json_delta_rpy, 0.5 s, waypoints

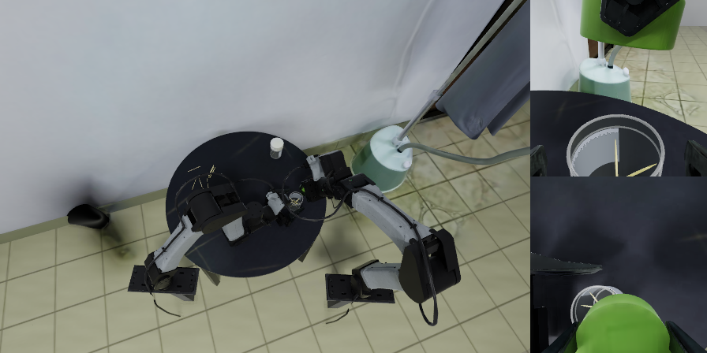R 289 -140 128, 41 37 -84, 47 -87 -15, 48. L 277 -100 52, 56 -83 -7, -83 -56 -1, 82. Camera -159 5 962, 50 0 -87, 4 -100 2

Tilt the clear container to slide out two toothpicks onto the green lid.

{"right": {"position": {"x": -17.6, "y": -16.8, "z": -9.8}, "rotation": {"roll": -0.9, "pitch": 1.5, "yaw": 1.7}, "grip": 0.44}, "left": {"position": {"x": 3.4, "y": -4.2, "z": -3.2}, "rotation": {"roll": 1.1, "pitch": 1.0, "yaw": 0.5}}}
